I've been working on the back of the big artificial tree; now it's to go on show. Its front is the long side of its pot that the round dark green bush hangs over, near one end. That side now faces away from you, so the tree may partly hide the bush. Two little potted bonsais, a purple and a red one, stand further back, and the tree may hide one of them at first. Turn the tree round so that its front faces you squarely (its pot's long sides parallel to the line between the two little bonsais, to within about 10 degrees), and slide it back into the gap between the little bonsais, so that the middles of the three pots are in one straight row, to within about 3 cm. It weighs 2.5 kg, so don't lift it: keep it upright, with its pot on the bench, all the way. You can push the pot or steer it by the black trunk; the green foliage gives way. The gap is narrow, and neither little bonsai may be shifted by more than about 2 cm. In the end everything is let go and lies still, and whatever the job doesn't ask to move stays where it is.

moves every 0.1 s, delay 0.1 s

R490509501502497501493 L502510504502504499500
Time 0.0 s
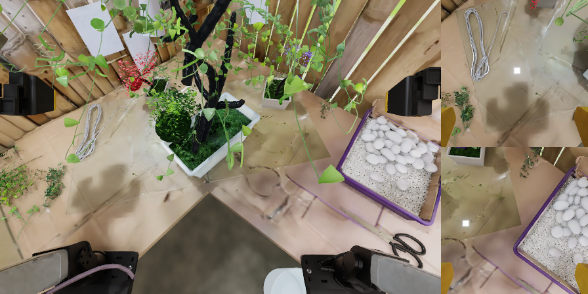C561 R589564305501588547600501496094 L411564307501587549600500498094

R479518501504495501493 L505519509505508497500
R469524500506493502484 L509527510507512496500
R466523498507493502487 L511526509509515495500
R467524498507493503494 L513524508509516494500
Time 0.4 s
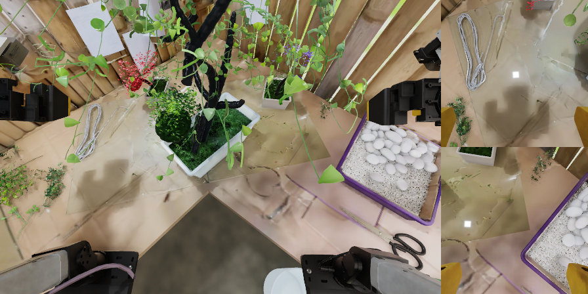C561 R580572307496585552600502505075 L412574312507585553599498490094

R467526498506494503487 L515524509510517494500
R467527499506494503487 L516525510510518493500
R468527499506494503494 L516525510510518493500
R470527499506495503487 L516524510510518493500
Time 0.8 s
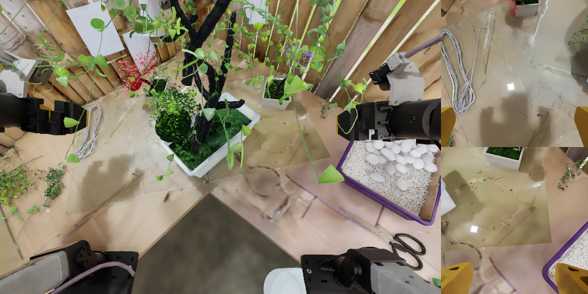C561 R569581308487581558599504516063 L414585316519579558597495475094

R470527500506495502487 L518523510510518493500
R470527500506495502494 L518523511510518493500
R471527501506494502487 L518525512510518493500
R471528501506495502487 L517528512508518492500
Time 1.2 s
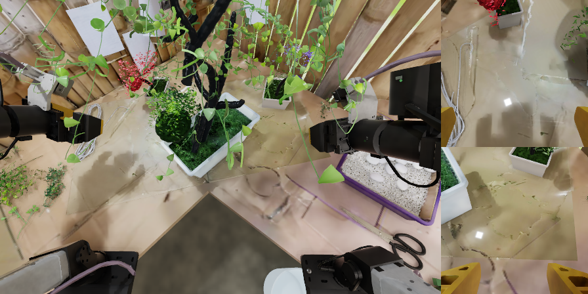C561 R558590309481576562597504525047 L417592320530572562592495461094

R471527501506494502494 L517529511508518492500
R471528502506494502487 L518527511509518492500
R472528503506495502487 L519526511509518492500
R472531504505495502494 L519525510509518492500
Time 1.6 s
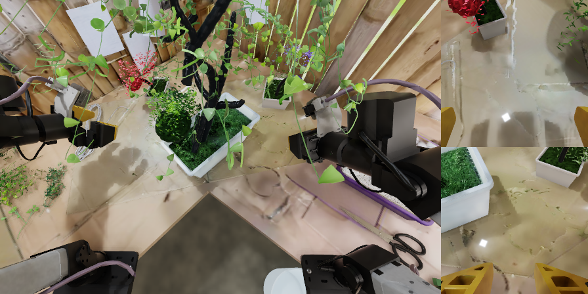C561 R547598310472569567594504535028 L421603326543565562585495447094

R473534505504494501488 L520525510508518492500
R474534505504494500488 L521524510509518492500
R475532505503494500494 L522522510508517493500
R483524502501496499500 L519515505506514493500
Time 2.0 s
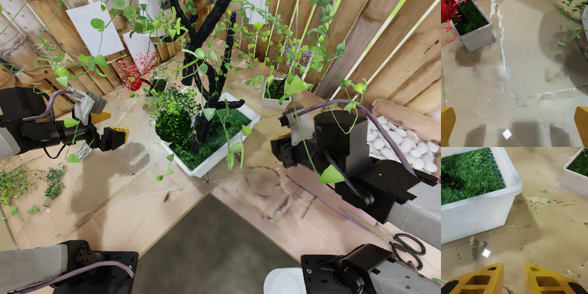C561 R537608313464563569590504543013 L424613331555557561576496435094

R488521503501497499487 L519510504505513494500
R489516506503497500487 L519506504506512494500
R489516506503496500500 L519506505506511495500
R491517504501496499500 L517504504505510495500
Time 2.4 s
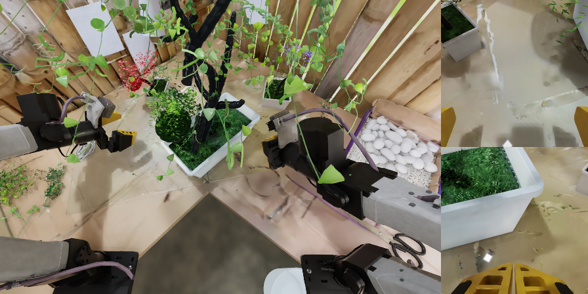C561 R532614316461560570588503547000 L428618334563552557568498427094

R491513502501496499500 L515503502504508495500
R492511501501496499500 L513502502503507495500
R492509500501496499500 L512501502503507496500
R492509500501496499500 L512502501502507496500
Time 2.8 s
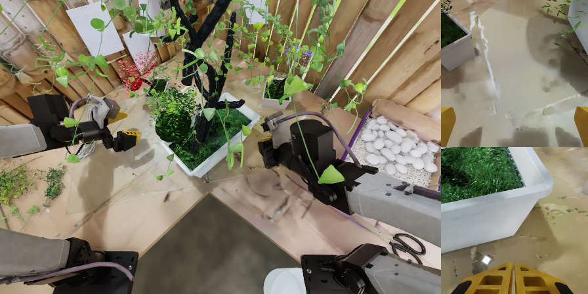C561 R530617318460559570588502548000 L431621335567549555565498424094

R492509500501496499500 L511500503504507496500
R492509500501496500500 L511498504504507496500
R494507498500496500500 L509497503504506497500
R496506496500497500500 L508494503503505497500
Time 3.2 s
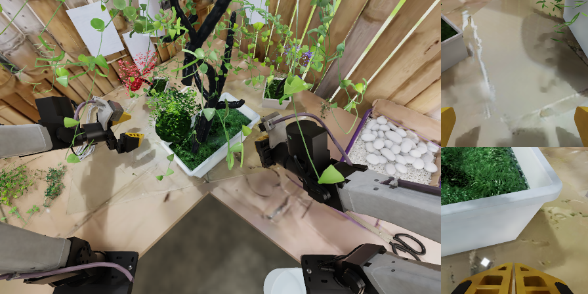C561 R528619320459558571587501549000 L432623335570548553562497421094

R496504496500497500500 L506492504504504497500
R497504496 L506492503503503497500
R496503496 L506493503503503498500
R496503496 L506493503502503498500
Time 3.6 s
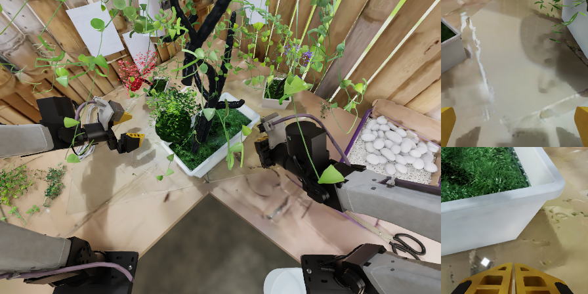C561 R528619320459557571587501550000 L432623335570548553561498421094

R497502497 L504494503502503498500
R498502498 L502495503502502498500
L501496503
L500497502
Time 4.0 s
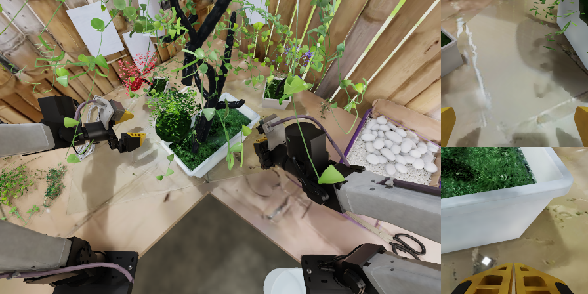C561 R527620319457558570586501551000 L434622335573545552559497419094

L499498502
hold
hold
hold
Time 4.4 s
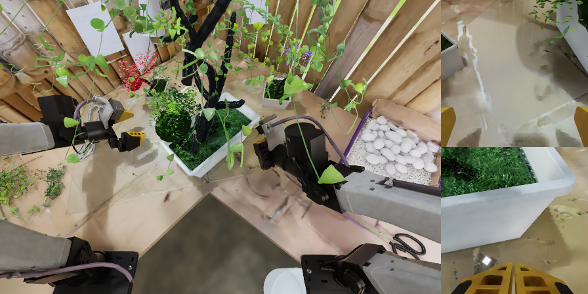C561 R527620319457558570586501552000 L434621336573545552559498419094

R498507508 L504503502500501499500
R497514516 L509505503500503498500
R494519521 L513507503499504496500
R491513526500499500500 L515507502498504495500
R488500530 L514506501498504494500
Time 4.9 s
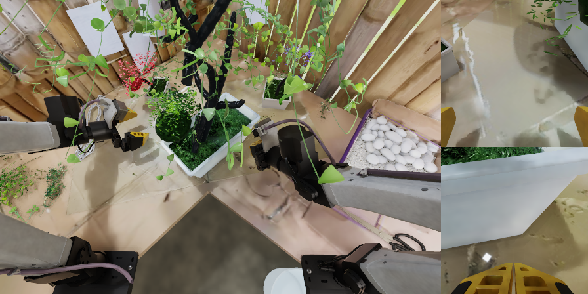C561 R525629321457561567585501553000 L437623337576543550556498417094

R488493529504500502500 L514506501497503494500
R487489532504497502500 L514506500497503494500
R486489536504494503500 L515506500496503494500
R483489541505490503500 L514506499496504494500
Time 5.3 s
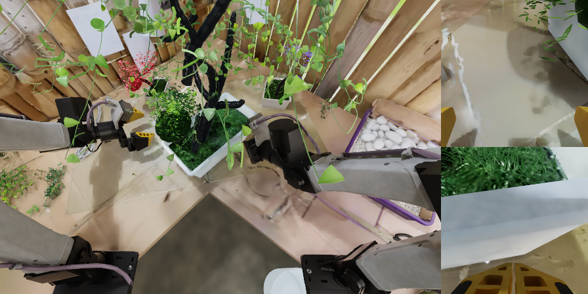C561 R521630329455560566583501556000 L441625338579539546552496415094

R479487544506487504500 L514506499496504494500
R470480548508483506500 L513505499497503495500
R465477548509481507500 L513504498497503495500
R470477537508484506500 L510503497497502496500
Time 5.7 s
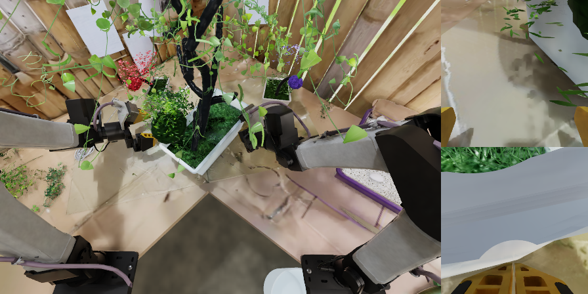C561 R517633339448560561577502564000 L445627339583536543548494413094

R467477534507483506500 L510505497496502496500
R464477534507482507500 L510505496496502495500
R467477532507484507500 L509505496496502496500
R463476529507483507500 L510505495496502496500
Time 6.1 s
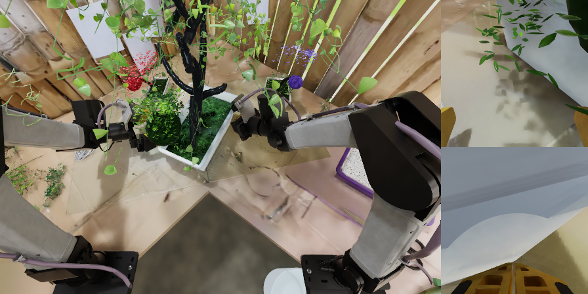C561 R509633349438557554567503574000 L447628339585533541546492411094

R460478527506482507500 L511505494496502496500
R463479524507483507500 L509506494496502496500
R459478521507482508500 L509507492494502496500
R455480519506480508500 L510508490494502496500
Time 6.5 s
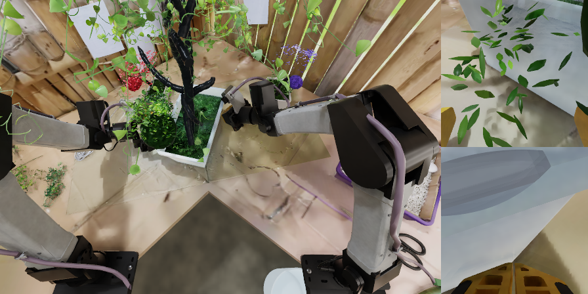C561 R500633357429553546556503583000 L450628339587531538543491410094

R459480515505482507500 L509506491495502496500
R460480510505480508500 L509507489495502496500
R459480508505478508500 L509509487494502496500
R457480506505477509500 L510510485493502496500
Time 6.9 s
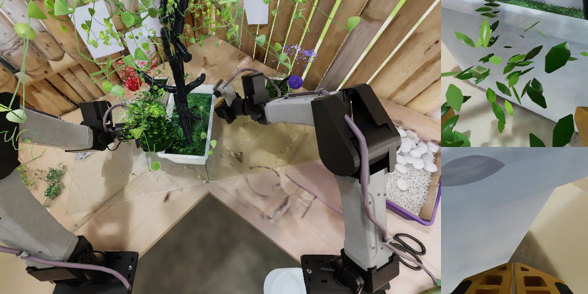C561 R492633364421550535543504590000 L453628339589527537540492409094

R460480502505478509500 L510511483492502496500
R463480498505480508500 L510510483492502496500
R469480495505483508500 L509509484492503497500
R470480492504484507500 L510508483492503497500
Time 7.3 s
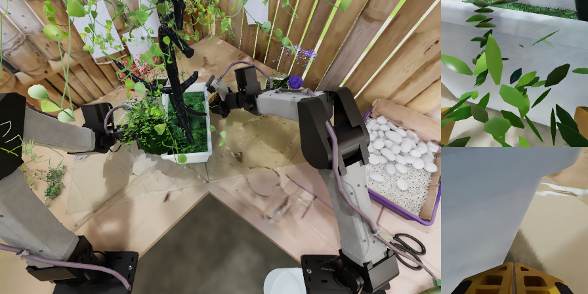C561 R486633368416547526531504595000 L453629338590526536540490409094

R470480490503485507500 L511507483493503497500
R470480490503485507500 L511507483494503497500
R470481489503485506500 L512506483494504496500
R471481488502486506500 L512506483494504496500
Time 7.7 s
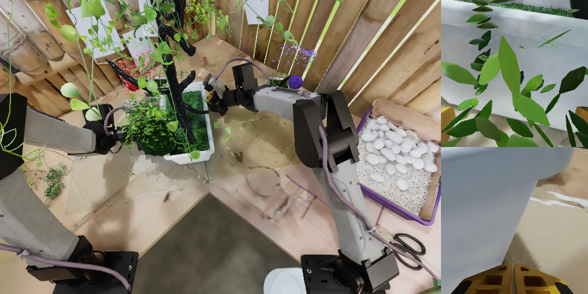C561 R483632369413546520524504597000 L454629337590525535539490408094

R476482488503488506500 L511506484493503497500
R481482488502490506500 L510506485493503498500
R482483488502491505500 L510506486493503498500
R482483488501491506500 L510506486494503498500
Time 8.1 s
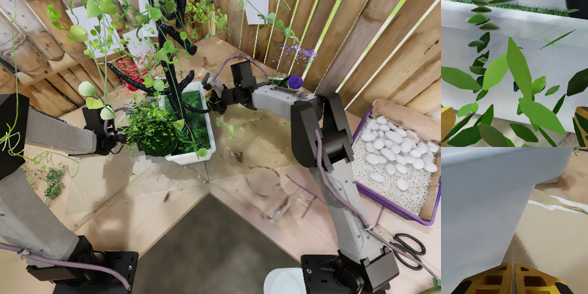C561 R482632369413546518522503598000 L454629336591525534538489408094

R482483488501491506500 L510505486494502498500
R482483488501491506500 L509505487495502498500
R482483488501492505500 L508504489495502498500
R482484488501492505500 L506502493497502499500
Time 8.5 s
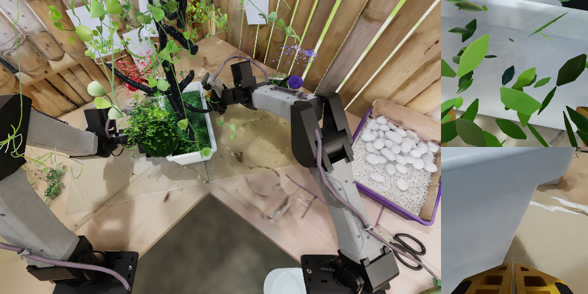C561 R482632369412545517521503598000 L456630334591525532537485408094

R484484489501493505500 L503501496
R486487489501493504500 L501501498
R489491491500495503500
R492494493500497502500 L498500501
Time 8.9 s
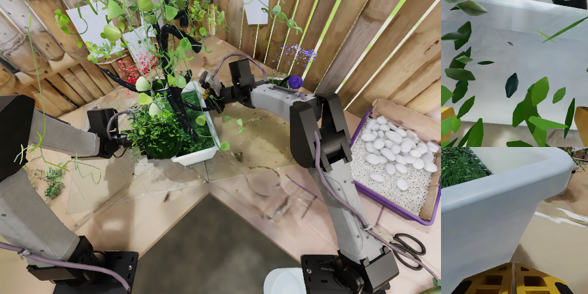C561 R479629367410542514516502599000 L457630332592524530534483408094

R495498495 L498500503
R496499496 L498500503
R496499496 L498500503
R496498496 L498500503
R496499496 L498500503
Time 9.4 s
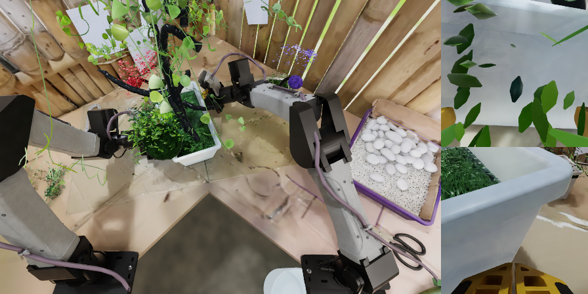C561 R479628367410542513516502599000 L457631332592524530534482408094

R497499496 L498499503
R497499496 L498499503
R497499497 L499499503
R498500497 L499498502
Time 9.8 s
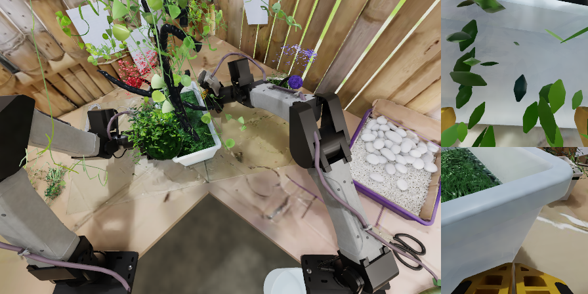C561 R479628367410541513515502599000 L457631332592525530535482408094

R498500497 L499498502
R498500497 L499498502
R498500497 L499499502
R498500497 L499499502
R498500497 L499499502
R499501497 L500498501
R500501498 L500498501
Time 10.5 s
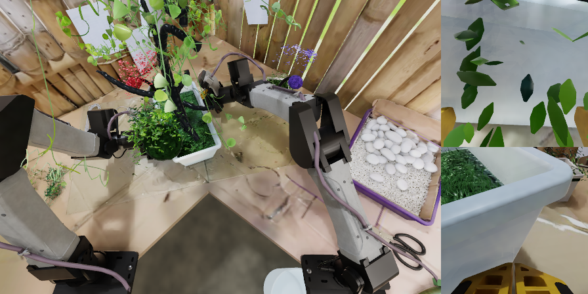C561 R478628367410541513515502599000 L456631333592525531536482408094

R500501498 L500498500
R500501498 L500498500
R500501498 L501498500
R500501498 L501498500
R500501498 L500498500
R500501498 L500498500
R500501498 L500498500
R500501498 L500498500
R514499496499504499500 L504498499501499500500
R529497494498509499500 L508498498501498500500
R538493495497512498500 L511500495
R547483503499517497500 L516503492495496499500
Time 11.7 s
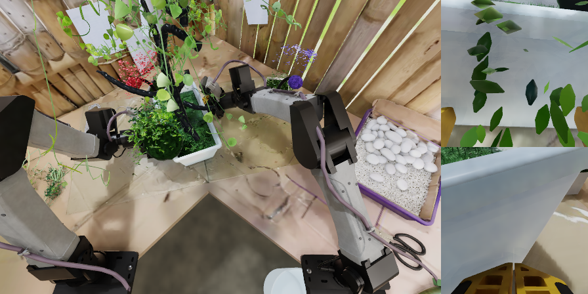C561 R481631360409540511515506599000 L456630334591524534538488408094

R557478511501521496500 L520503491494493499500
R565478516502524495500 L523505489492492498500
R560482523502523495500 L519506490490493498500
R563486524502525494500 L520507490489492498500
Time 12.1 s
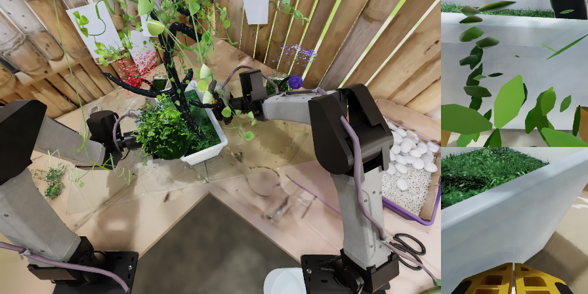C561 R489626354410540517522507597000 L461629333588522541544492411094

R569489523501527494500 L521508491490489498500
R576490521501530493500 L523508492490486498500
R568490524501527493500 L519509493490488499500
R569490523501527493500 L517510497490487499500
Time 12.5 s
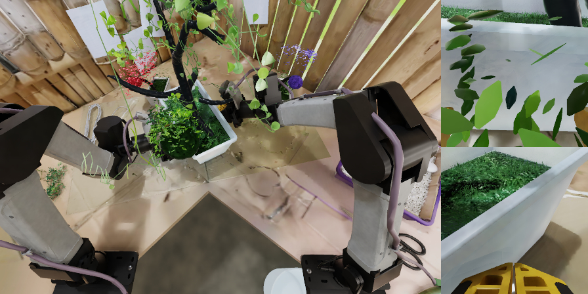C561 R498622350413541526532508594000 L467628332585522548551490415094

R572490520501529492500 L517510500491484499500
R578490515501530492500 L518509502492481499500
R569490519502527493500 L513510503493483499500
R567490516502527493500 L510511505493482499500
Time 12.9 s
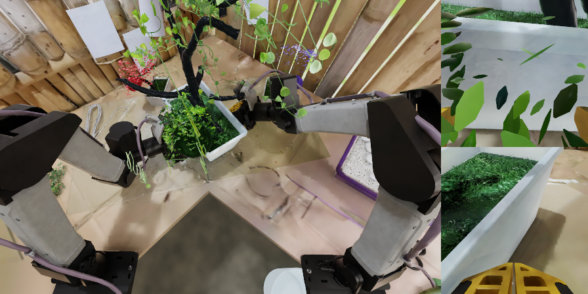C561 R510619348418543537545508589000 L474628332579522557560488421094

R569492511501527493500 L509512507493480500500
R574491505500528493500 L512512509493478500500
R565492507500525493500 L507511510494480500500
R562493503500524493500 L504509514495479500500
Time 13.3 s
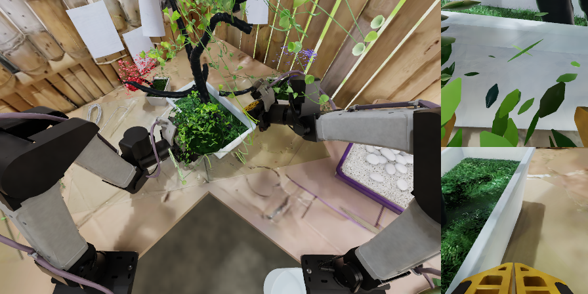C561 R521614345425544549557506582000 L481629331573524564568486428094

R563495498499524494500 L504508517496477499500
R567494492497525494500 L507506520497475499500
R558496495497522495500 L504504521498477499500
R556496492497522495516 L506500527500475499500
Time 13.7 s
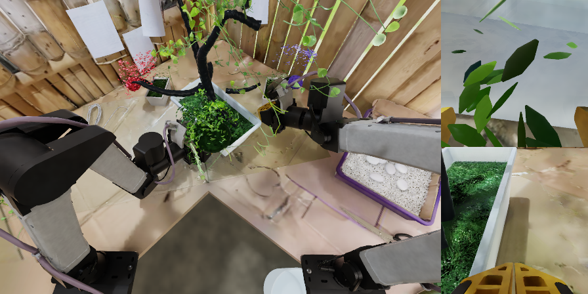C561 R531609340432545558566504575000 L485631332564527572576486437094

R560498490497524495516 L508499530500472498500
R562498495497525494511 L502500528500472498500
R567495499499527493516 L500501531499469498500
R570497498498528492516 L500503534499466499500
